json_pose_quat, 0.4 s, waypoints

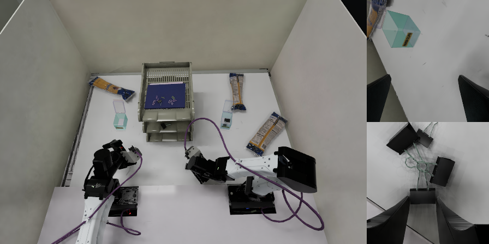R 97 -82 18, 37 33 -87, 66 -75 0, 33. L 208 293 89, 86 -22 -46, -51 -42 -75, 85. Camera -169 -6 968, 50 0 -86, -2 -100 -1
{"right": {"position": [0.097, -0.082, 0.018], "rotation": [0.092, -0.904, -0.341, -0.240], "gripper": 0.033}, "left": {"position": [0.208, 0.293, 0.089], "rotation": [0.193, -0.692, 0.504, -0.480], "gripper": 0.085}}

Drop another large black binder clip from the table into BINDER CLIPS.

{"right": {"position": [0.102, -0.079, 0.021], "rotation": [0.092, -0.903, -0.335, -0.251], "gripper": 0.000}}
